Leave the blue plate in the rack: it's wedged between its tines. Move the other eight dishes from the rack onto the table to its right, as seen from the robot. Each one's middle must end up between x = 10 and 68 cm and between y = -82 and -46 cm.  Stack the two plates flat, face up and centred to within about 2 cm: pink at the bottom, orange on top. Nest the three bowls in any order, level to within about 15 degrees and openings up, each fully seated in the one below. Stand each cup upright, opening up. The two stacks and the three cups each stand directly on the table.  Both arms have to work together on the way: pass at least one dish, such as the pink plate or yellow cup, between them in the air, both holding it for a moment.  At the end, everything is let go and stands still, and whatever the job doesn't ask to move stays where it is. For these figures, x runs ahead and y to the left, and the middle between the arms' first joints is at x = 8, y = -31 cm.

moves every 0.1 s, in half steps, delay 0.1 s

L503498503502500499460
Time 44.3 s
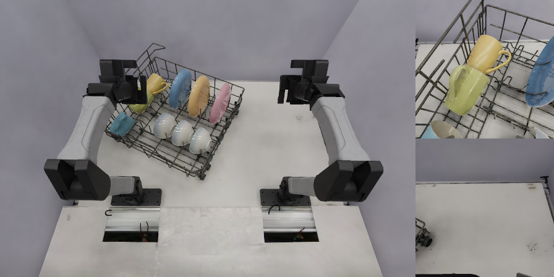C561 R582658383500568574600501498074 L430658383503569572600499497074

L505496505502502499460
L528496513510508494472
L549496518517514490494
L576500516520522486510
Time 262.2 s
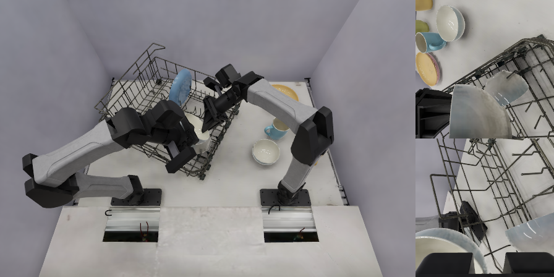C561 R497660346425562479554577535004 L484648340552581527428559462068

R495486495497498505497 L491506496
R494482492494496509497 L478502489496500507500
R492478490494496509497 L467494482493500511500
R494478490496496509497 L453474474493500511500
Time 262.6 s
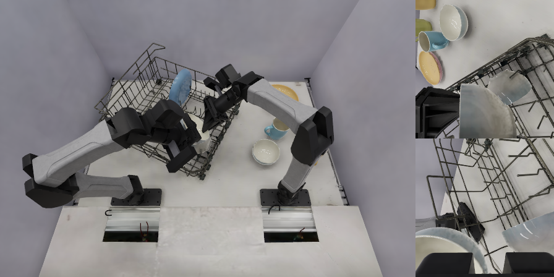C561 R497660346425563480555576535004 L484648341552581528429559462074

R492478490495496511497 L442454468493500511500
R506474493498498508497 L438446465492496508500
R516472493501498506497 L436448464490494508500
R545466502508502502497 L445474471484486508500
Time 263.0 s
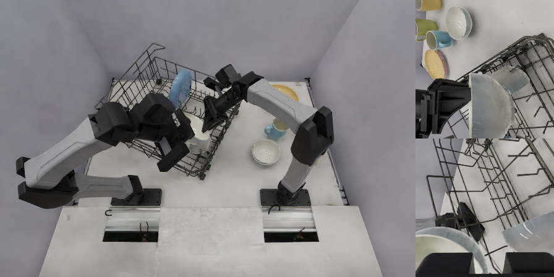C561 R497660346425563480555576535004 L479638338554579529430561462074

R570460508515504497497 L456496479479480509500
R574460509517506496497 L467514484477478511500
R581466507516506493497 L478524491475474511500
R581474505515504489497 L482528496473472510500
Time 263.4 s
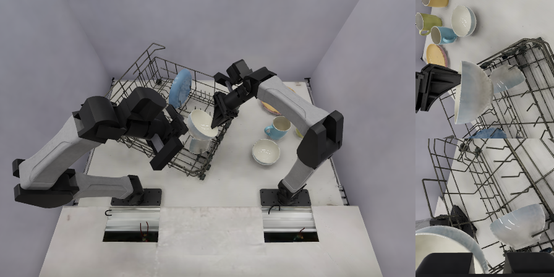C561 R507657349427567488559572536004 L476633336553580529435560454074

R589482505513506487497 L486528499473468508500
R567484502511504490497 L484524498478474507500
R568488500511502488497 L486524497480474506500
R573492497510502486497 L486522497478472505500
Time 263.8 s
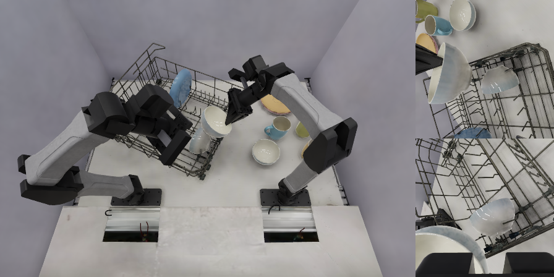C561 R521656352432574498568563537004 L476636337549583528442555440074

R584498499510504482497 L490524498476470505500
R570496498509504488497 L490522500480474506500
R571502494508502485497 L490522498480474506500
R572508492506502483497 L490520498481472504500
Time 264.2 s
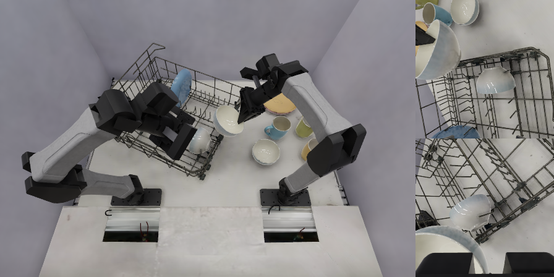C561 R531657354439579505575555537004 L476638338547584527450551430074

R582516493505504479497 L492522498479468503500
R567512493504502482497 L492520500483474504500
R568514491505500481497 L492518498483472504500
R570518492505500481497 L494518501481472502500
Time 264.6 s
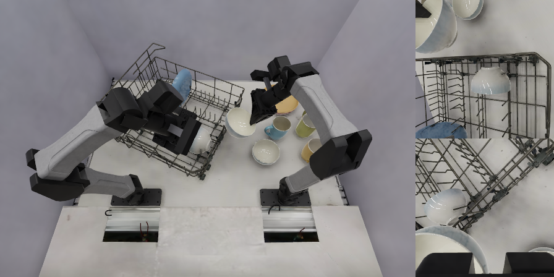C561 R543660354449585509582546535004 L476640338544586526459545421074

R582524493506502477497 L496518501481468502500
R567518493505502481497 L496516501483474502500
R568520491505498479497 L500516498483474502500
R568522491505498479497 L500514500484470500500
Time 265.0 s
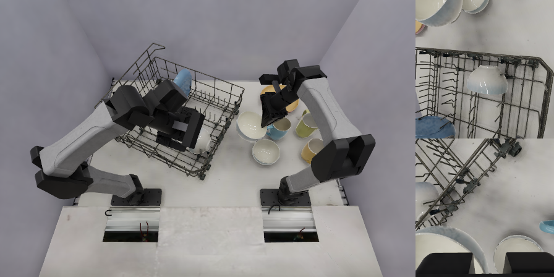C561 R555664354460591512588535533004 L477643339541587526470540413074

R578530490504498474497 L502516500482468500500
R567522493505498479497 L500516502483472502500
R565526495505498479497 L500516502483470502500
R566530497506498477497 L501516502484468500500
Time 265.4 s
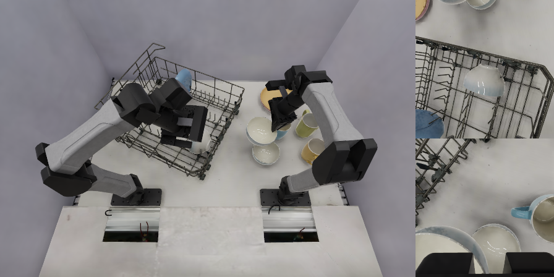C561 R566669352472595513592523532004 L478645340539589525482534408074

R570534498506500477497 L502518500482466500500
R560546500505500479497 L505522503480458499500
R549556503506498483497 L507524504475452500500
R528552503504496491497 L511526505475448500500
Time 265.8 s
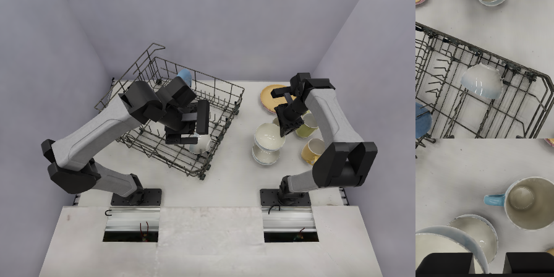C561 R576676350484598512595512529004 L479647340536590524498527404074

R513542505503496497497 L512528503476446498500
R504522511506496499497 L512528503476444498500
R499508514508498502497 L512528503476442498500
R499502512506498501497 L513528505475442500500
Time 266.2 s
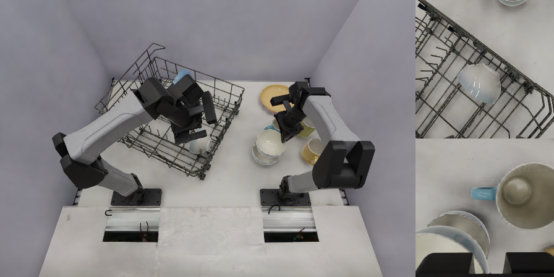C561 R579684348488599510595509530004 L481651341532592523523516404074

R502500511 L516528504475442500500
R501500506 L516526504478442499500
R499498504 L516526504478440499500
R497498503 L515528506478440499500
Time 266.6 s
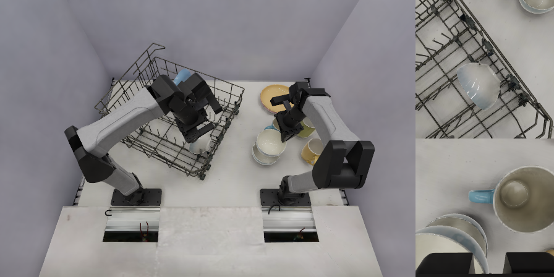C561 R580684349488599512595508530004 L484656342527594521548506413074

R497496505 L517528508477440501500
R497496505 L519530508479440501500
R497496503 L520530509479440501500
R497496503 L520530511482444500500
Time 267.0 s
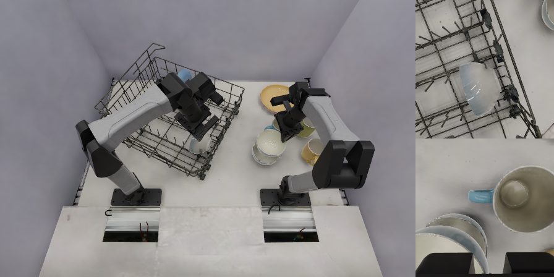C561 R580685349489599512595508530004 L488661344522596519573497432074

R497496503 L522530513484446500500
R497496503 L519534515488458499500
R497496503 L518536512490470500500
R497496503 L514536511494480501500
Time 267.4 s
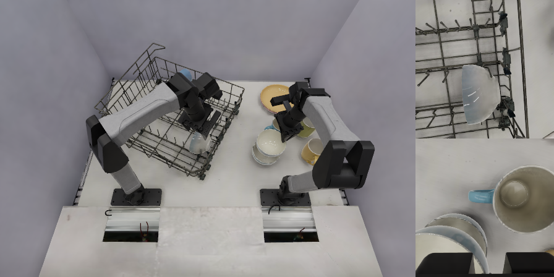C561 R580685349489599512595507530004 L491664346520596519585493447074

R497496503 L503536505493486504500
R495496503 L496540499490490508500
R495496503 L493540496489494510500
R495496503 L491540494491496510500
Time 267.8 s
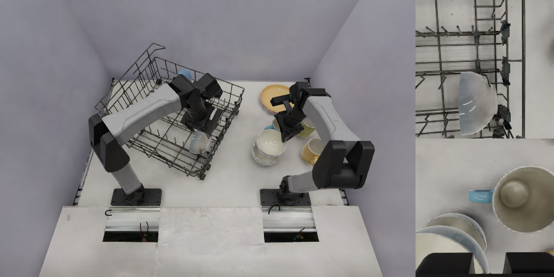C561 R580684349488599512595508531004 L494667348521596520588490453074

R495496503 L491540494491496510500
R495498503 L489536493491496510500
R495498503 L489530493491498510500
R497498503 L490528491491498510500
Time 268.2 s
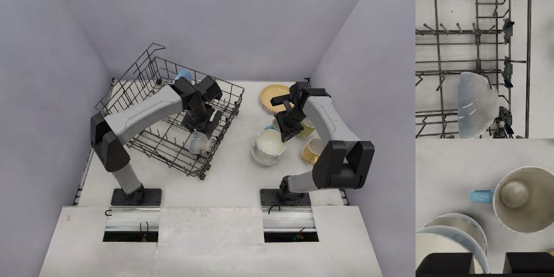C561 R580684349488599512595508531004 L494669348521596520588490454074

R497498503 L490524491491498510500
R497498503 L488522491491498510500
R497498503 L488520491491498510500
R497498503 L488520491492498508500
R497498503 L488520491492498508500
R497498503 L488520491492498508500
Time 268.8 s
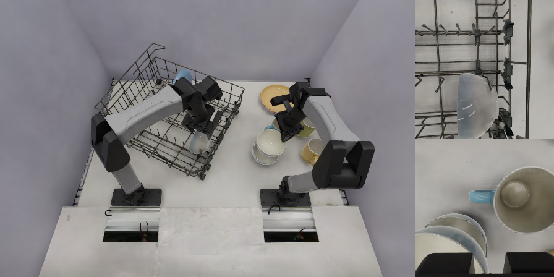C561 R580684349488599512595508531004 L494670348521596520588490454074

R497498503 L488520491491498510500
R499498504 L486520490491498510500
R500496502 L486518490491498510500
L486516490492500508500
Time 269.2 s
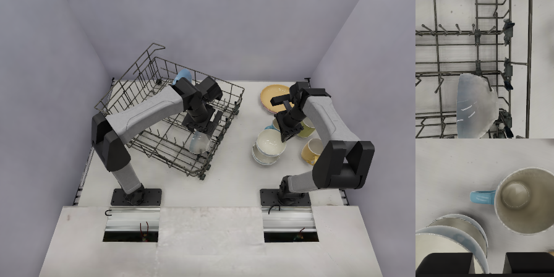C561 R580684349487598512595509531004 L494670348521596520588490454074

L486516490492500508500
L486514490492500508500
L488514491494500509500
L488514489494500509500
L488514489492500508500
L488514489494500509500
L488514491494500509500
L488514489494500509500
L488514491494500509500
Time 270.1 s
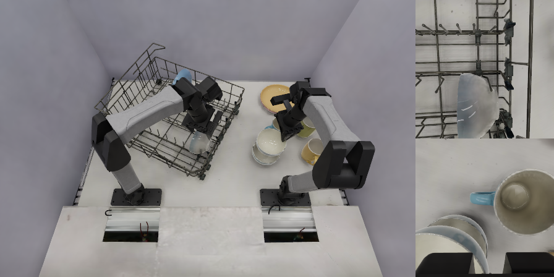C561 R580684350487598513595508531004 L494670348520596519588491454074

L488514491494500509500
L488514491492500508500
L488514489494500509500
L488514489494500509500
L488514489494500509500
L486514490492500508500
L486514490492500508500
L488514491494500509500
L488512489494500509500
L488512491494500507500
L488512491494500507500
R500506502 L488512491494500507500
R498510501500498500496 L490508491494500507500
R498516501498496500496 L492508492494500507500
R498522501 L492506492495500505500
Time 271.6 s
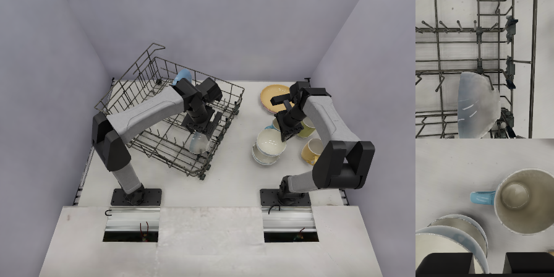C561 R580684349487598512595508531004 L494671348519596519589491454074

R498526501496496501496 L493506494495500505500
R498530500496496501496 L493504494
R497536497494494501496 L493504494
R497540495491494502496 L495504495
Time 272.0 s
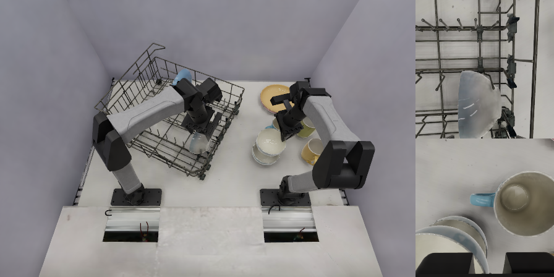C561 R579685350487598513595508531004 L493671348518597518589492454074

R497540495491494502496 L495504495
R495542497491496502496 L495504495
R497540495491496502496 L495504495
R497540495494496501496 L495504495
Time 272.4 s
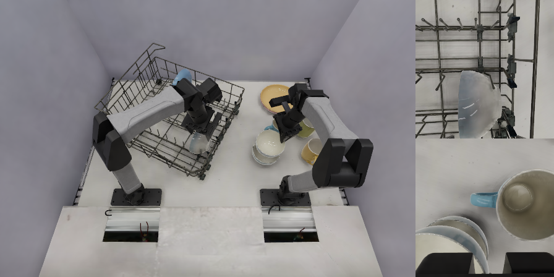C561 R579687350486598512594510533004 L493672348518597518589492454074

R497540497494496501496 L495504495
R497538497494496501496 L495504495
R499538498494498501496 L495502495
R497540497
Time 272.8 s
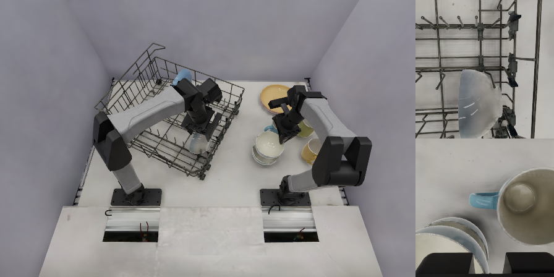C561 R579690350486598511594510533004 L493672348517597517589492454074

R497540495
R497542495494498501496
R497542495
R497540495
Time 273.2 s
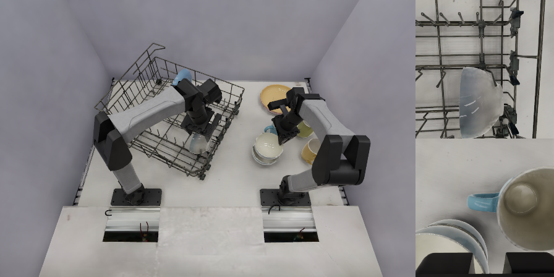C561 R579692350486598511594510533004 L492672347516597516589493455074

R497540495 L503498503
R497540495 L501498502
R499540498 L503498503
R499542498 L501498502
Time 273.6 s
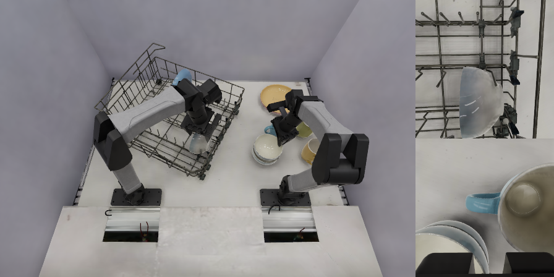C561 R579695349485598510594511533004 L492672347516597516589493455074

R499542498 L501498502
R499540498 L501498502
R498540500 L501498502
R498540500 L501498502
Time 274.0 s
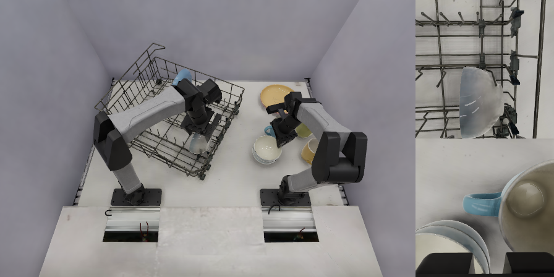C561 R579698349485598510594511533004 L492672347516597516589493455074

R498542500 L501498502
R500500500500500500496 L501498502
L503498503
L503498503
L504498501
R500502502500500500515 L505500503
R500502500500500500515 L507502506503500497500
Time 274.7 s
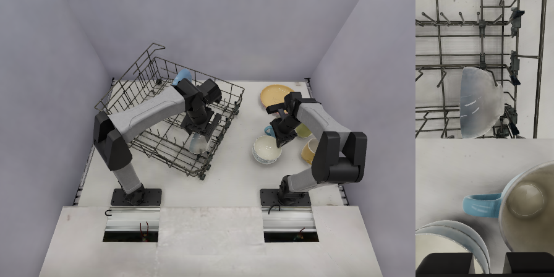C561 R579698349485598510594511533004 L492672347516597516589493455074

R500502502500500500515 L508512508
L509524512501500494500
R503502497 L509536512
R503502495 L508542510
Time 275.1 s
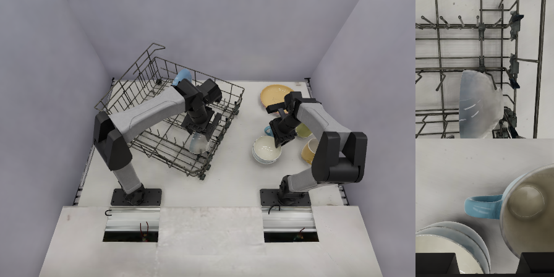C561 R578697350484598510594511533019 L493674348517597517589492455074

R506490491 L513540507
R507478487495498497500 L518538504
R508460483494498499500 L518538504
R510452482492498498500 L516536502
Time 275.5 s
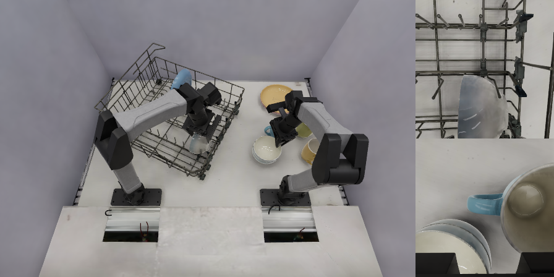C561 R578695350484598511594511533019 L493679349517597517589492456074

R509462480492500498500 L514530501
R509470480492500498500 L512524501
R507478481492498498500 L510522502
R508478485493498496500 L508522500
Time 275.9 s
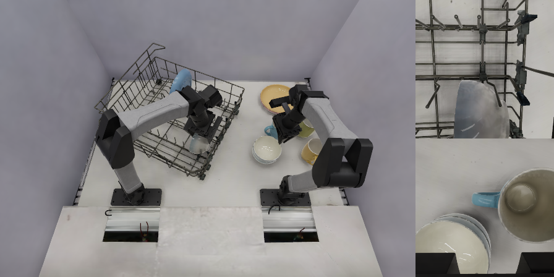C561 R579687349484598511594512533019 L494682350518597517589492456074

R506480491 L507522497
R508484492 L505520497
R508488492497500497500 L505518497
R508494492 L505516497
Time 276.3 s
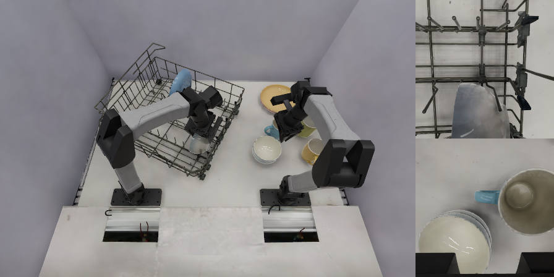C561 R579683349484598510594512533019 L495683351518597518589492456074

R507494496 L503522495
R508494500499500498500 L501526494
R508496500 L501524494
R507502497 L503518495
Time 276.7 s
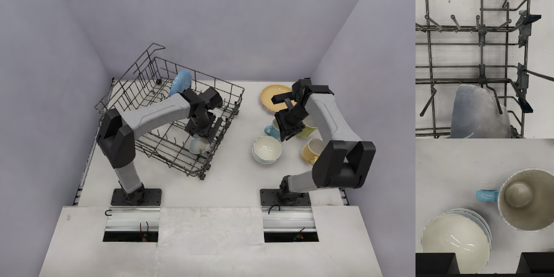C561 R579681349484598511594512533019 L495685351518597518589492456074

R505506495 L505512497498502500500
R505506495 L503512495
R505506495 L501512494
R505506497 L501510494
R505506497 L501510494
R507506497 L501510494
R507506497 L501510494
R505506497 L501508494
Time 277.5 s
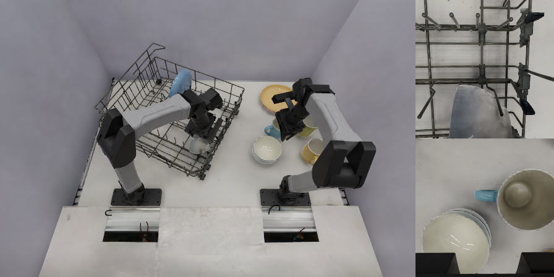C561 R580681349484598511594512533019 L495686351518597517589492456074

R505506497 L503506497
R505506497 L502504499
R505506497
R505506497
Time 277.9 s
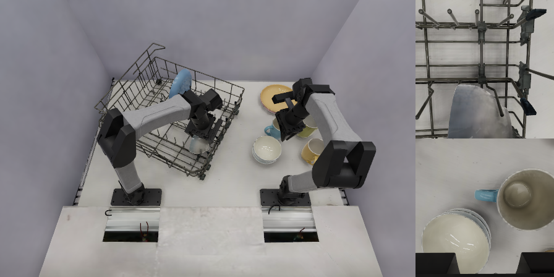C561 R580681349484598511594512533019 L495687351518597517589491456074

R505506497
R505506497
R505506497
R505506497
R505506497
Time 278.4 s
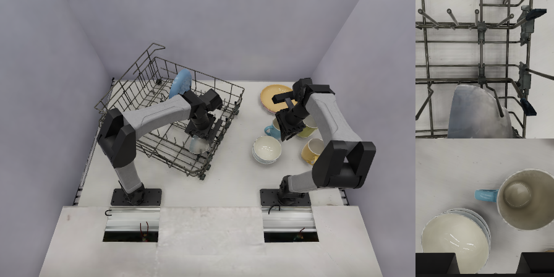C561 R580681349484598511594511533019 L495687350518597517589491456074

R503506497
R502506499
R502506499
R500506498
R500506498
R500506498
R500506498
R500506498
R500506498
R500506498 L500498500500500500476
R500504498 L500498500500500500476
L500500500500500500488
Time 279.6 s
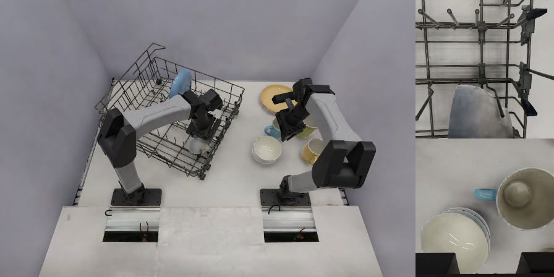C561 R580681349484598510594512533019 L495687351518597517589491456061

L502498499500500500490
L502498499500500500490
L502498499500500500490
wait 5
L504498499500502498490
L506494499498502491490
L509490498495504485490
L511484498490504473490
L513480497486506462490
L514474495482506453490
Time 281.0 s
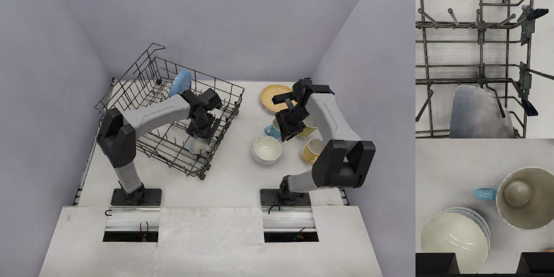C561 R580681349484598510594512533019 L495687351521597514589487456059

L513466497483506449492
L511464496484506447492
L511460496484506447492
L509456496486506445490
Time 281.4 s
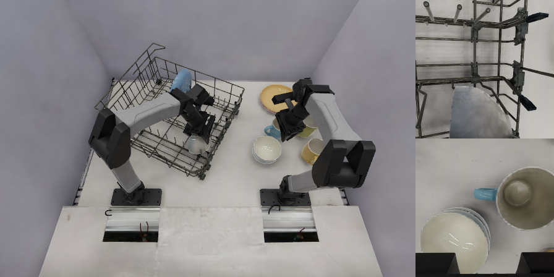C561 R580681349484598510594512533019 L494687351539592504585466459058

L505454497486506447490
L501448496487506450490
L497444495487504452504
L493432494489504458500
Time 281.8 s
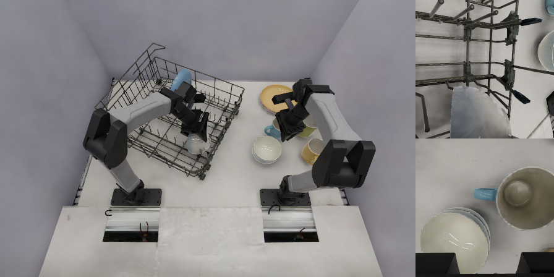C561 R580681349484598510594512533019 L493686351556583495576446465056

L492424492494502466500
L495414488495502476500
L495404486498502483500
L493398494502500492508
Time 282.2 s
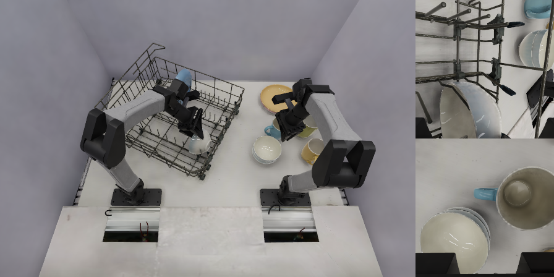C561 R580681349484598510594512533019 L492680351566574489569435469047

L491400496504500499500
L500500500500500500500
L500500500500500500500
L500508500
